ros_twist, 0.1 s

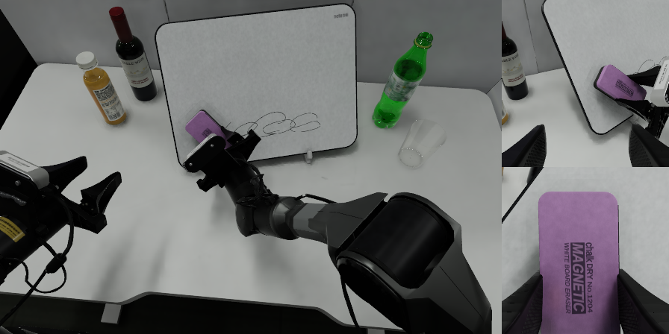R 404 74 108, 82 48 -32, 58 -67 47, 47. L 244 219 230, 89 -32 -33, -34 -94 1, 57. Camera 7 -38 685, 51 6 -86, 11 -99 0

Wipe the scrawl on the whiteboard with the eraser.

right_twist: {linear: {x: 0.000, y: 0.000, z: 0.000}, angular: {x: 0.00, y: 0.00, z: 0.00}}
right_gripper: {position: 0.001}
left_twist: {linear: {x: 0.000, y: 0.000, z: 0.000}, angular: {x: 0.00, y: 0.00, z: 0.00}}
left_gripper: {position: 0.057}
